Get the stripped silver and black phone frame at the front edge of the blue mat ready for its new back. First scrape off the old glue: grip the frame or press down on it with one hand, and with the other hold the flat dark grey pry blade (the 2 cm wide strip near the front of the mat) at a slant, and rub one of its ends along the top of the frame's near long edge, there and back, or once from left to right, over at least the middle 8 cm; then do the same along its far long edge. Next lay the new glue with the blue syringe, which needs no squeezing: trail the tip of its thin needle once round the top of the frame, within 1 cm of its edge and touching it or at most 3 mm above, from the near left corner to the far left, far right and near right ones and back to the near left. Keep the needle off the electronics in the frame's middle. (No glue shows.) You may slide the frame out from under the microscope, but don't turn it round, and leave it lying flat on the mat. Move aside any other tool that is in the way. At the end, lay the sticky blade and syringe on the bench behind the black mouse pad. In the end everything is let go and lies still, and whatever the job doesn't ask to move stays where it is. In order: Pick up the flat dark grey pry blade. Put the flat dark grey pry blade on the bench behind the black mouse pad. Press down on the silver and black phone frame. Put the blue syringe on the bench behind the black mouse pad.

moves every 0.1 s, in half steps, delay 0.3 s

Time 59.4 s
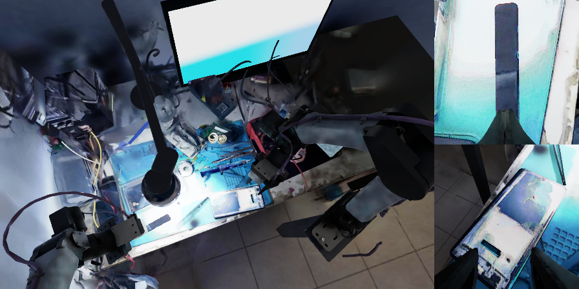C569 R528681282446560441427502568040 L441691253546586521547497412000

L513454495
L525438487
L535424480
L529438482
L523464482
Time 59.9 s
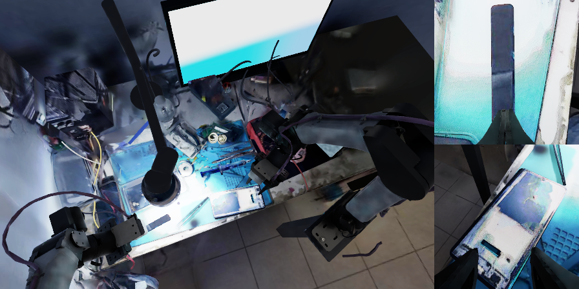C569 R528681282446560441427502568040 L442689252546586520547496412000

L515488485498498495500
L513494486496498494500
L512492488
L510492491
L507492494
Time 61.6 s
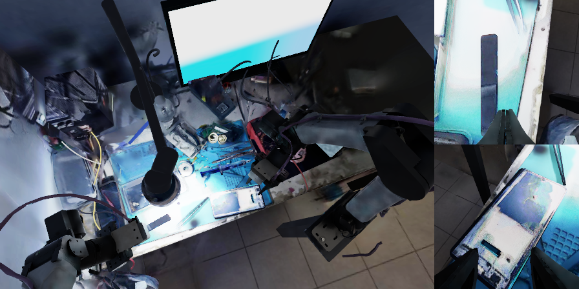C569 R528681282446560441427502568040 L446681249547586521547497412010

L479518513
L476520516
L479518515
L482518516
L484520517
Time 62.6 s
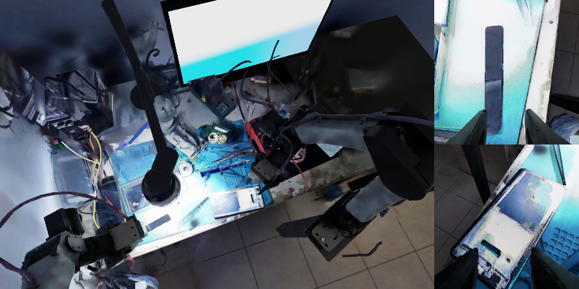C569 R528681282446560441427502568040 L444684251548586520548494412030

L482528516
L482528516
L483530514
L484530513
L485526511
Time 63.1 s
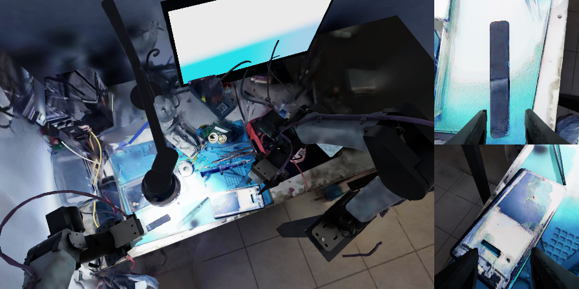C569 R528681282446560441427502568040 L443687252548586521547495412030

L488526508502502501500
L490528504498502499500
L493530501
L495530502496502498500
L495528502
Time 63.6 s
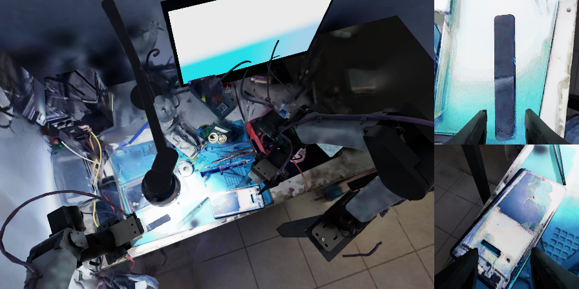C569 R528681282446560441427502568040 L442689253547586521547496412030

L495528502496502498500
L495530502
L496530500496502498500
L496530500496502498500
L496530500
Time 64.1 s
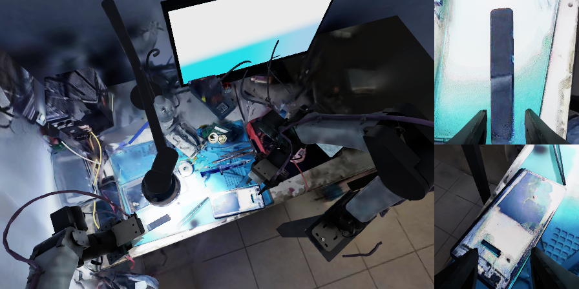C569 R528681282446560441427502568040 L443691252549585519547493412030

L496532498494502498500
L500500500500500500500
hold
hold
hold
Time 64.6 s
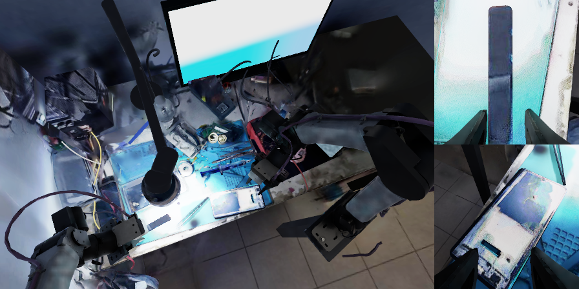C569 R528681282446560441427502568040 L443692252550585519547492412030

L497496501503500508500
L497490503507500514500
L491490505508500517500
L487494510509500519500
L487512510505500515500
L492524503499500508500
L493528501496500505500
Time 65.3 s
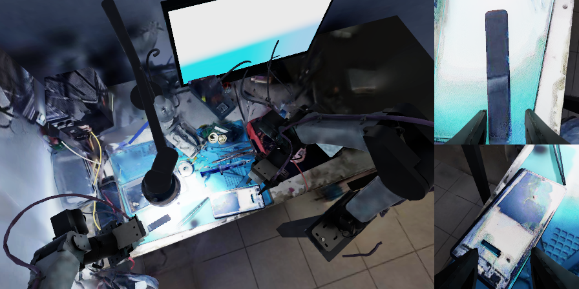C569 R528681282446560441427502568040 L443690251546586522548497412030

L494530499494500504500
L495534496492500503500
L494538493491500505500
L495538491491500505500
L495536491491502505500
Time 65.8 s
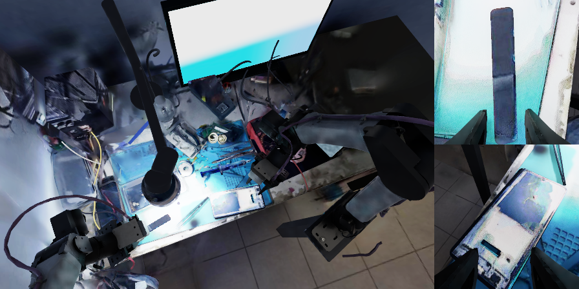C569 R528681282446560441427502568040 L443691252545586523548499412030

L496532494491502505500
L496528494492502503500
L496528494492502503500
L495528496492502503500
L496528494492502503500
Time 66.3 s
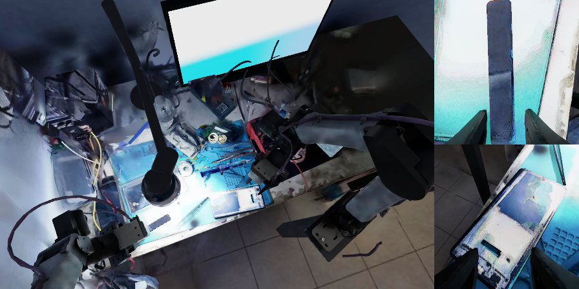C569 R528681282446560441427502568040 L443692251544587522548498413030

L496528494492502503500
L495528496492502503500
L496528494492502503500
L495528496492502503470
L496528494492502503470
L498528488490502502482
L498528488490502502482
L498528488490502502482
L496504498497500503490
L494480508502500505490
L499468506
L503456503
L518442493501500503490
L532436481499500502490
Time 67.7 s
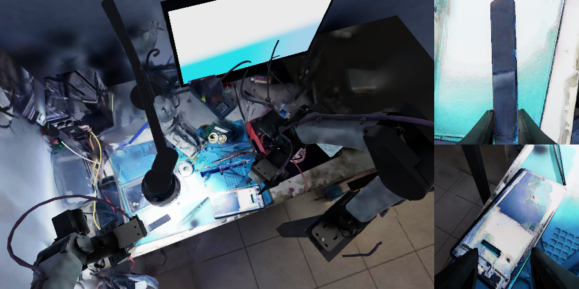C569 R528681282446560441427502568040 L442692251544587522548498412018

L527452483
L518476484
L507494490
L501500492
L500500496
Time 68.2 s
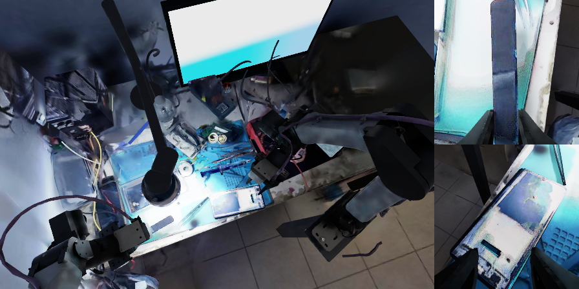C569 R528681282446560441427502568040 L446683250543587523548500412018

hold
hold
hold
L529498499505486504490
L558498496510470507490
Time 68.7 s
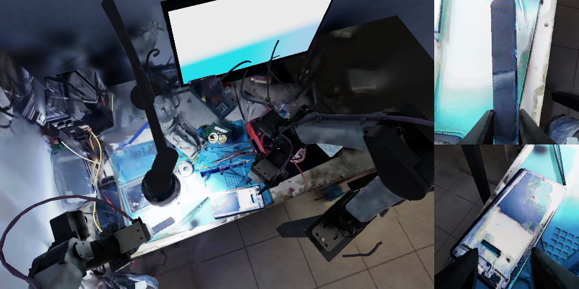C569 R528681282446560441427502568040 L447683249543587522548498412018

L553494503511472505490
L549486523518464508490
L543488538524454510490
L534494527518462508490
L544488534521458507490
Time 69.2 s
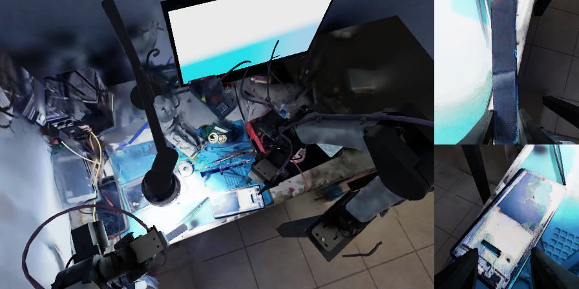C569 R528681282446560441427502568040 L457684244541588524555498417018

L543486547526450511490
L534490538522458509490
L540484545516470503490
L539482558513476499490
L552486552509486499490
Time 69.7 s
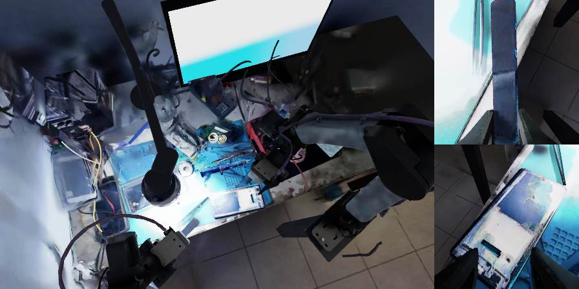C569 R528681282446560441427502568040 L472685242529588537571506430018

L569488553506494496490
L568488559504498495490
L572484565505502493490
L572484565503502493490
L564486560503502493490
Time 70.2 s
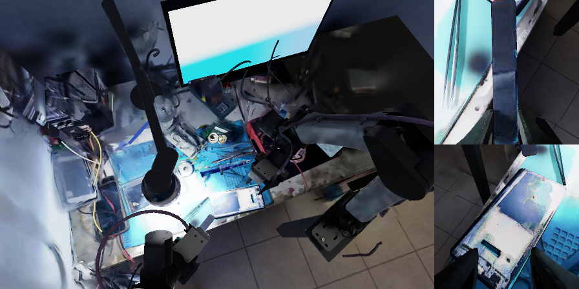C569 R528681282446560441427502568040 L483685246528589537575504434018

L556488552502502494490
L545492543502502494490
L535492536
L527492538
L525492539
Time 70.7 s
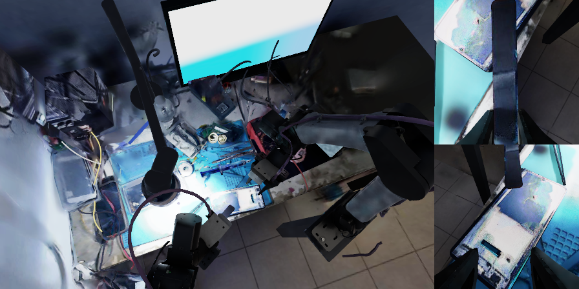C569 R528681282446560441427502568040 L495684252532589533573499431018

L523492542507500499490
L520492541507500499490
L518492540507500499490
L518492540507498499490
L518492538509498499490
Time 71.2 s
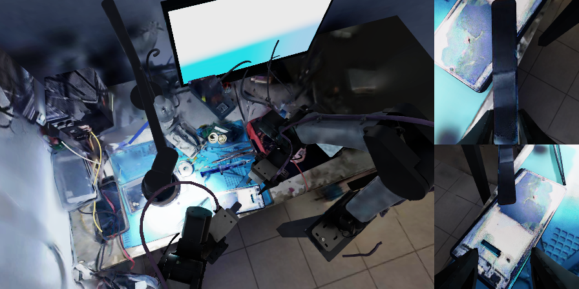C569 R528681282446560441427502568040 L500684255534589532572497431018

L514492534509500499490
L509492530509500499490
L506492531509500499490
L506492531509500499490
L506492531509500499490
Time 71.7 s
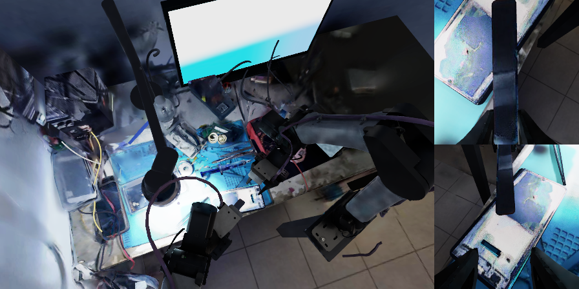C569 R528681282446560441427502568040 L502684257534589531572497431018

L505492528509500499490
L504494526508500501490
L503494519506500501490
L503496514
L503496508
hold
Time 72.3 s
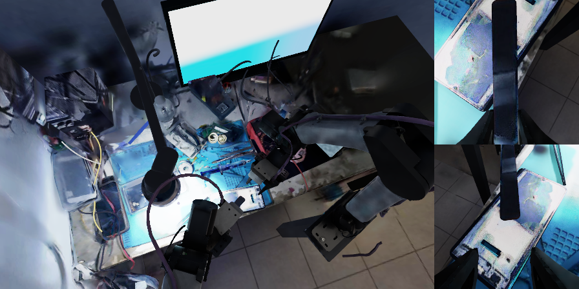C569 R528681282446560441427502568040 L502684259534588533573498431018

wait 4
R487506486495498502500
R476512475492498503500
R475514472492498503500
R472514473490500502500
R472512479490502504500
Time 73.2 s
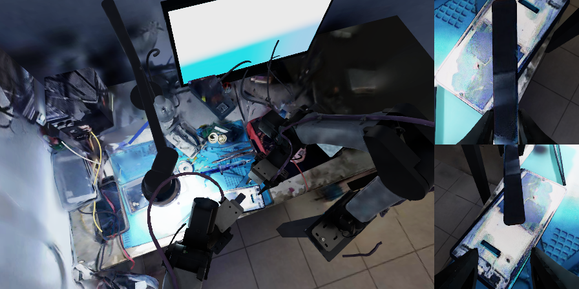C569 R527681281447560441426501567040 L503683261534588534573499431018

R471510481490502504500
R475510483491502505500
R476508485492502503500
R478506486492502503500
R478506486492502503500
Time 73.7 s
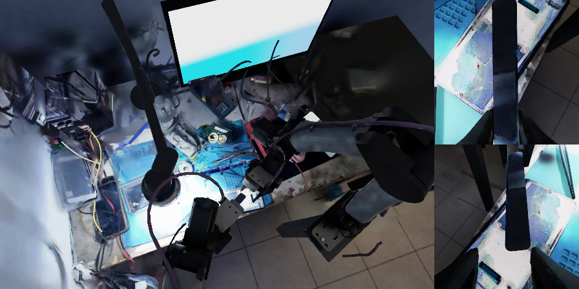C569 R523683276447559439425502566040 L503683261534588534573499431018

R480506485490502502500
R484506487490502502500
R487506490493502501500
R492506492493502501500
R494506493493502501500
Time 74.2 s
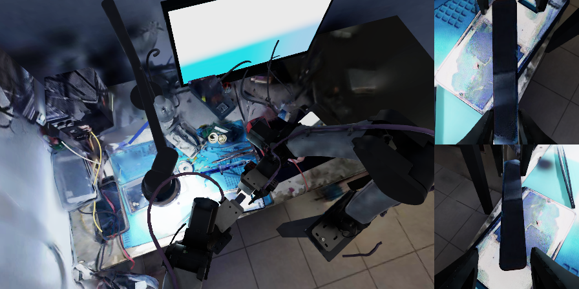C569 R520683275446557438425501566040 L503683261534588534573499431018

R494504493493500501500
R496504494493500501500
R496504494
R497502497
hold
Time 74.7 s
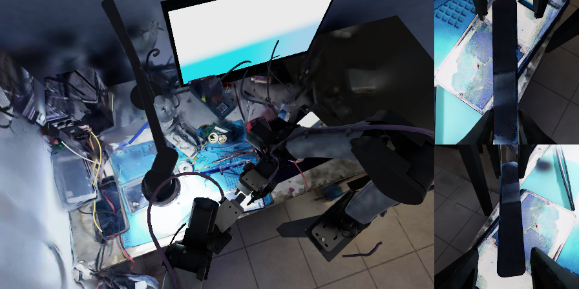C569 R519684274446557438426502567040 L503683261534588534573499431018

hold
hold
hold
R498500504501500498490
R497498507500500500490
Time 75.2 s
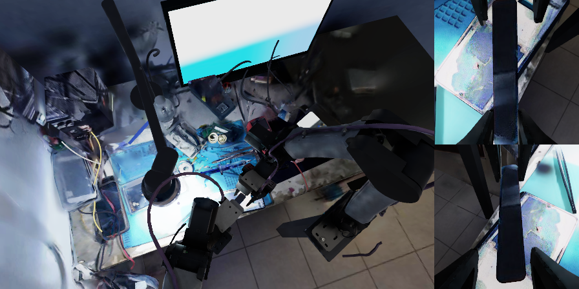C569 R519684274445555437426503567040 L503683261534588534573499431018

R497498507500500500465
R497496507502500501469
R497496507503500499481 L496500505
R497496507503500499481 L494500504
R497496507503500499481 L494500504
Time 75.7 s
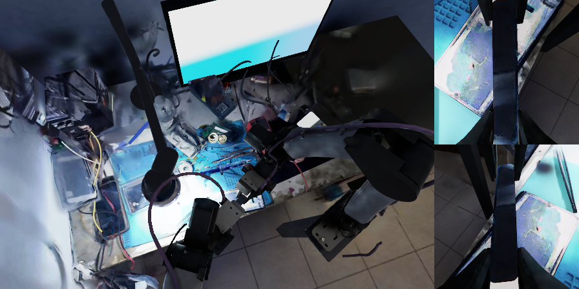C569 R518684274445555437426503567020 L503683260535588533572498431018

R497496507 L497500503
R498496506
R500496504
hold
hold
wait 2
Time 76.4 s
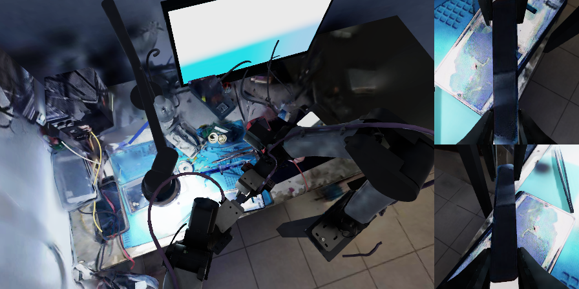C569 R518684274446555437426503567020 L503683261534588534572499431018

L499500497500500500515
L499502497500500500515
L499500497500500500513
L502500496
R497500503 L503500497
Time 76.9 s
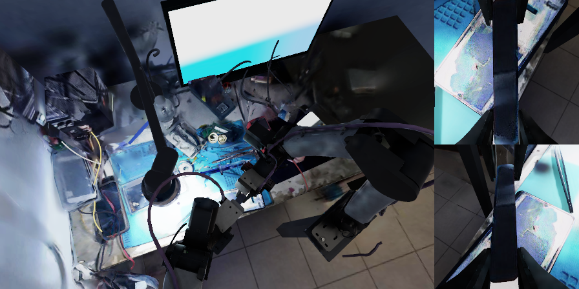C569 R518684274446556437426504567020 L503683261533588535573500432031

R497500503 L502500496
R497500503 L498488490
R497500503 L491474485
R503496508504502500490 L485476494507490488494
R512494514505504498490 L481480505515478480494
R518490514510506491490 L478492517519468471490
R527488514513510486490 L482492532523464466493
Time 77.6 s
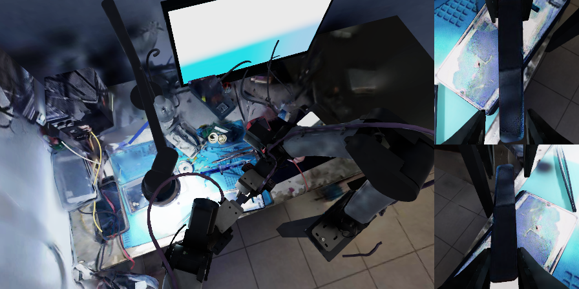C569 R519684274446555436426504567020 L502682260533587535573500432031

R532486507515512480490 L485486541528462464489
R535486500515514476490 L487480547532462461493
R536488496515518469490 L493480553534462462491
R538494499519520465490 L498480560534462462494
R534500493517520464490 L507490560531468468490
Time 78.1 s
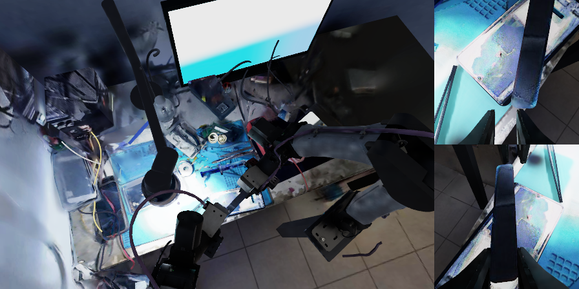C569 R521681277445563445429500570020 L496685260536579549584495447015

R528504490517520466490 L509500551524474473494
R525510491513520469490 L509502545519480480500
R523512492512518472490 L510496539518484484500
R519514497508514477490 L509492530515490489500
R515512495509514478490 L507492518511492494500
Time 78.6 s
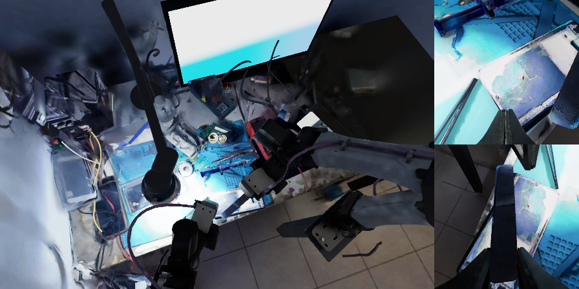C569 R524676276450576458436500577020 L495687267537565566592485463000

R511508494512514477490 L503492512506494496500
R508502491516514478490 L503496508503496497500
R507496494518516479490 L502500505
R504496502516516483490 L502500505
R502498510514512488490
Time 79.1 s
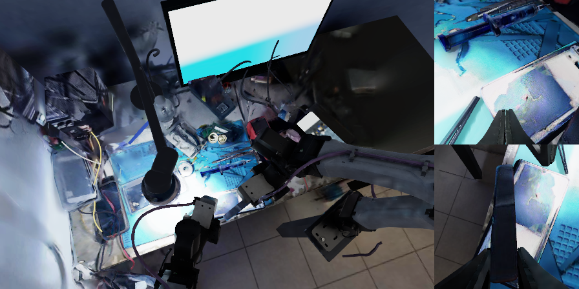C569 R526676273458585467442503581020 L496686271537559572593483467000

R498498514509510493490
R498498514508506497490
R495496511507504499490
R494496508506502501490
R495496507
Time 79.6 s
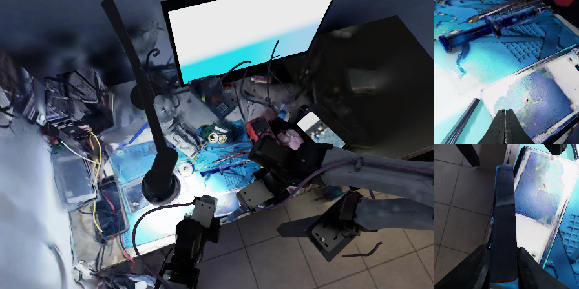C569 R527676272464589473447505585020 L497686271536558573593483468000

R496496505
R497496503
R497498501
R497498501
hold
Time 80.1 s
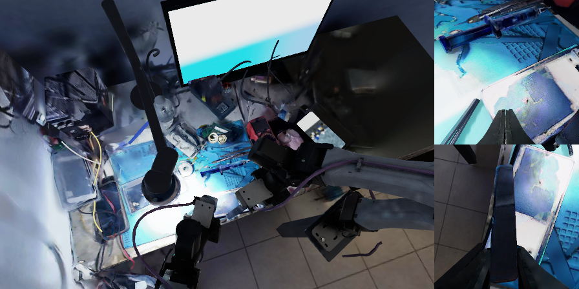C569 R527676273464590475448503585020 L497687271536558573593482468000

hold
L500510500
L500520500
L503524499
L503520499
L501518494500500500500
L497522488496500500500
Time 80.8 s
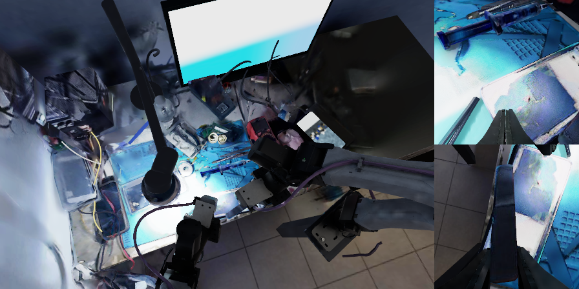C569 R527676273464590476448502585020 L497690271536559572593482468000

L493530482490500502500
L493534475488500503500
L490540472485498505500
L490544467483498504500
L489550465479498504500
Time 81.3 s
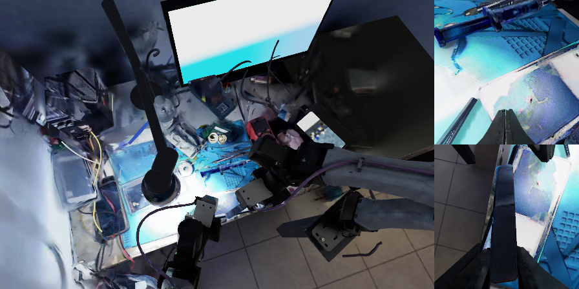C569 R527675273464590476448502585020 L497690272537557573593483467000

L489554460476498505500
L488558458475498507500
L488558458475498507500
L489558459473500506500
L489558459474500504500
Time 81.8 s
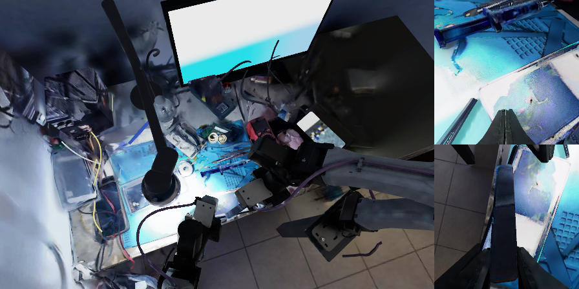C569 R526675273464590476448502585020 L497690272537557574593483467000

L489558459474500504500
L488558458475498507500
L488558458475498507500
L488558458475498507500
L489558459473500506500
L489556459473500506500
L489556459473500506500
R487510499500498496490 L489556459473498506500
R477518499501498492490 L488556458473498506500
R483524499502498490490 L489556459473500506500
R496526498503500493490 L489556459473500506500
R514522504504504491490 L489556459473500506500
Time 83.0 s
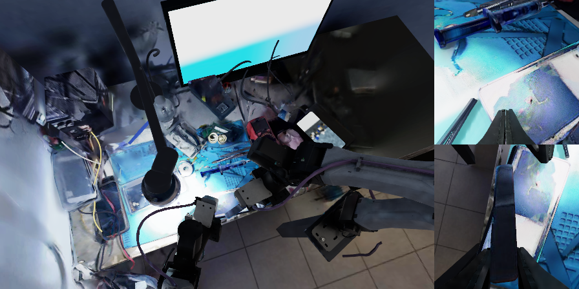C569 R525676273465590475447503585020 L497690272537556574593483467000

R521520502502504490490 L489556459473498506500
R530520502503504488490 L488556458473498506500
R537520500502504490490 L489556459473498506500
R548520501502504490490 L489556459473500506500
R556518502501504492490 L489556459473500506500
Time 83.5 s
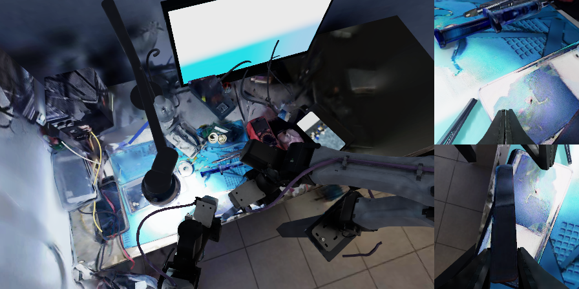C569 R523678273466591475445503584020 L497690272537556574593483467000

R563516505501504492490 L489556459473500506500
R566516504501502492490 L489556459473498506500
R567514500501502492490 L489556459473498506500
R569514497499500491490 L488556458473498506500
R569514497499500491490 L489556459473500506500
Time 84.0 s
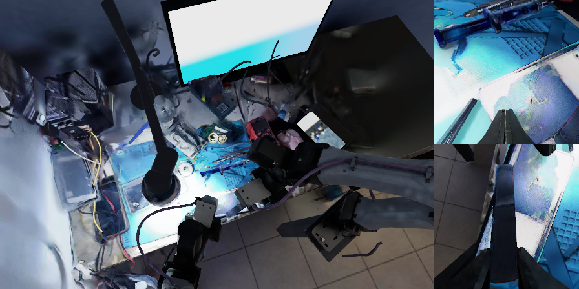C569 R528678275464590477447501585020 L497690272537556574593483467000

R567514496499500493490 L489556459473500506500
R566514493498500495490 L489556459473500506500
R567516490496500494490 L489556459473498506500
R566514489496498494490 L489556459473498506500
R565514486496498494490 L488556458473498506500
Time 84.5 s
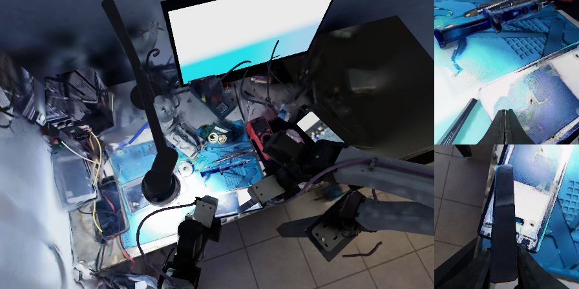C569 R536678277463590479449499586020 L497690272537556574593483467000

R563514485496498494490 L489556459473500506500
R564514484493496495490 L489556459473500506500
R564514484493498495490 L489556459473500506500
R564514484493498495490 L489556459473498506500
R545506480493498497490 L488556458473498506500
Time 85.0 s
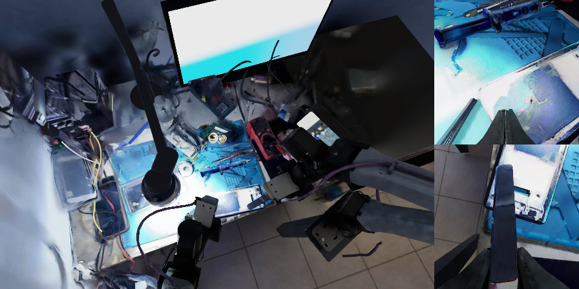C569 R545679279461590481451497587020 L497690272537556574593483467000

R528500479492500499490 L489556459473498506500
R506490481491500501490 L489556459473500506500
R493482486492502499490 L489556459473500506500
R466480499493502497490 L489556459473500506500
R443480513493504497490 L489556459473498506500
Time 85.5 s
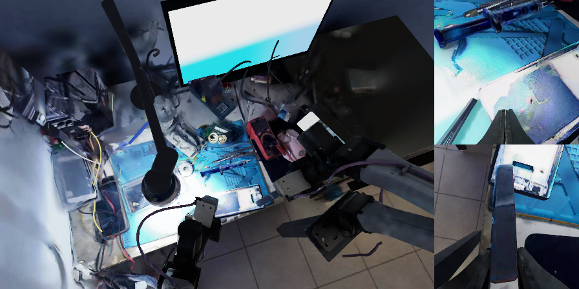C569 R551678280460590482453496588020 L497690272537556574593483467000

R441488516493506495490 L488556458473498506500
R436496523494508493490 L489556459473500506500
R431498525496508494490 L489556459473500506500
R433498526499506493490 L489556459473500506500
R441504527499506493490 L489556459473498506500
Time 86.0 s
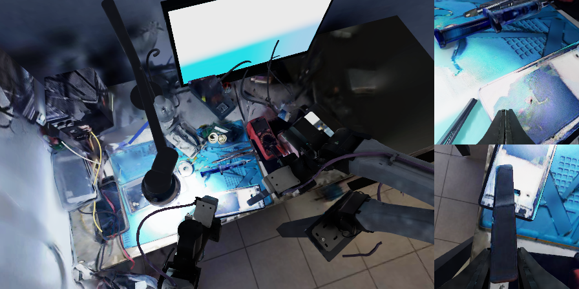C569 R541674282461589478450500587020 L497690272537556574593483467000

R454506522499506491490 L488556458473498506500
R462508518499506491490 L489556459473498506500
R470510513501506492490 L489556459473500506500
R478510510501506492490 L489556459473500506500
R491508507501506494490 L489556459473500506500
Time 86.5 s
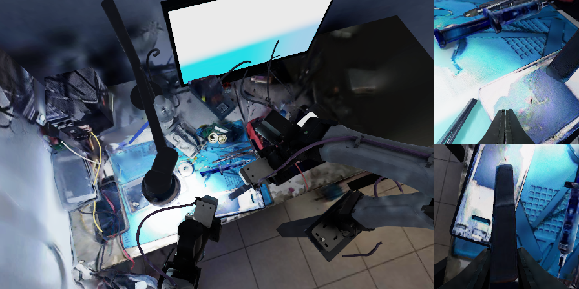C569 R528674287462590477450502586020 L497690272537556574593483467000

R492508508501504494490 L489556459473500506500
R493510506501504494490 L488556458473498506500
R489510506499504493490 L488556458473498506500
R489512506499502491490 L488556458473498506500
R489510506501502492490 L489556459473500506500
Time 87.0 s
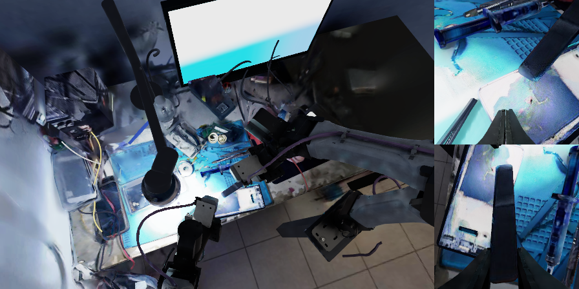C569 R523674289463590477450502587020 L497690272537556574593483467000

R494510504501502494490 L489556459473500506500
R500510500501504494490 L489556459473500506500
R504510500501504494490 L488556458473498506500
R504508500501504494490 L488556458473498506500
R506508501501504494490 L488556458473498506500
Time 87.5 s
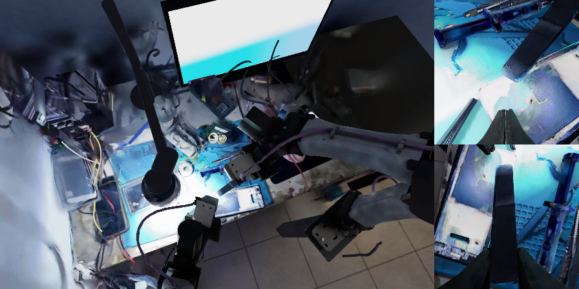C569 R520675290464590476450502586020 L497690272537556574593483467000

R506508501499504493490 L489556459473500506500
R504508500501504494490 L489556459473500506500
R504506500 L489556459473500506500
R504502500 L489556459473498506500
R504500500 L488556458473498506500
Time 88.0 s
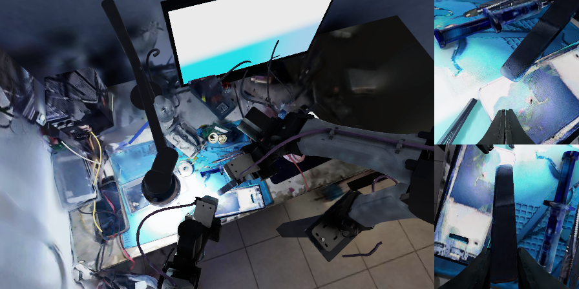C569 R520676290465591477451503587020 L497690272537556574593483467000

L488556458473498506500
L489556459473500506500
L489556459473500506500
R502510501 L489556459473500506500
R504520502 L489556459473498506500
